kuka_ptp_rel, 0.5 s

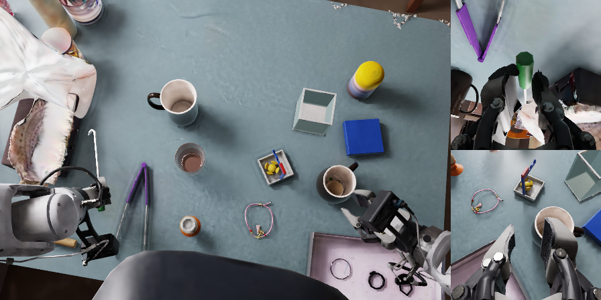R joints 11 -1 -45 -112 -40 -24 -11, 332 -232 152, 41 77 -50, 88 -47 -1, 31. L joints -23 -25 67 -129 119 -35 -23, 279 288 80, 33 -5 -94, -36 92 -17, 14. Camera 189 -6 1039, 23 4 -97, 17 -99 0

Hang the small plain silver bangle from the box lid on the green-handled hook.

R: GRIP(32.0)
L: PTP_REL {A1 -3.48, A2 9.53, A3 -3.79, A4 -4.18, A5 -9.85, A6 5.19, A7 3.37}
L: GRIP(0.0)
